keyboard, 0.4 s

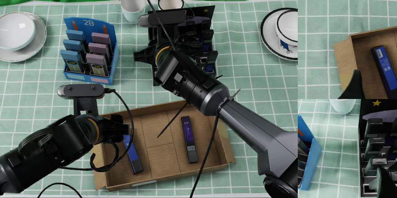R 28 668 420, -7 74 67, 100 0 10, 22. L -111 682 231, 9 91 40, 100 -8 -2, 63. Camera 851, -1 92 39, 100 1 0

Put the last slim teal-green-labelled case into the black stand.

R> x22 L> d2 r3 s4 k2 q1 l2
